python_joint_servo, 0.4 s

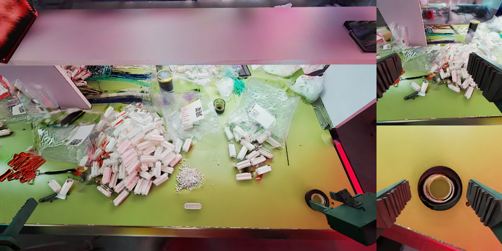R joints -98 63 84 -108 24 70 8, 402 -337 46, 39 16 -91, 36 -93 0, 70. L joints 117 97 -90 -121 27 28 -23, 356 465 262, 92 -2 -38, -2 -100 -2, 80. Camera 324 83 658, 50 2 -87, 2 -100 -2
right.servo_j([-1.713, 1.091, 1.469, -1.884, 0.414, 1.219, 0.138])
right.gripper.move(0.070)
left.servo_j([2.042, 1.690, -1.574, -2.110, 0.464, 0.487, -0.393])
left.gripper.move(0.080)

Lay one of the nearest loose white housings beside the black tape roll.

right.servo_j([-1.696, 1.101, 1.472, -1.871, 0.410, 1.227, 0.137])
right.gripper.move(0.068)
